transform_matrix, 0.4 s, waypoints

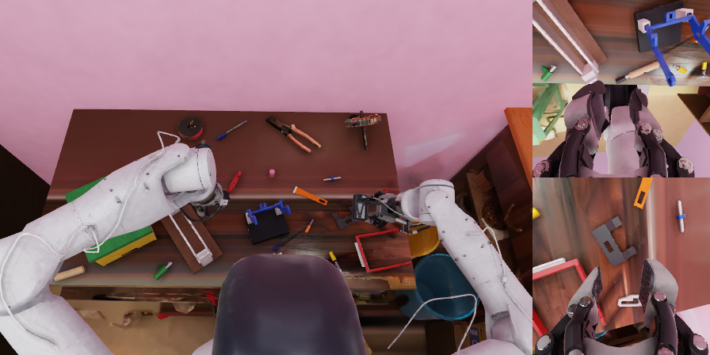R 467 -292 111, 25 47 -85, 97 -9 24, 42. L 425 128 259, 13 -10 -99, 10 -99 11, 25. Camera 78 14 1111, 45 -2 -90, -1 -100 1
right matrix: -0.036 0.967 0.254 0.467 0.878 -0.091 0.470 -0.292 0.477 0.240 -0.846 0.111; gripper: 0.042
left matrix: 0.987 0.103 0.126 0.425 0.116 -0.988 -0.099 0.128 0.114 0.112 -0.987 0.259; gripper: 0.025

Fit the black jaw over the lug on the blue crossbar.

right matrix: -0.320 0.947 0.009 0.474 0.920 0.309 0.243 -0.278 0.228 0.086 -0.970 0.076
left matrix: 0.950 0.312 -0.002 0.428 0.312 -0.950 -0.012 0.032 -0.005 0.011 -1.000 0.199; gripper: 0.024
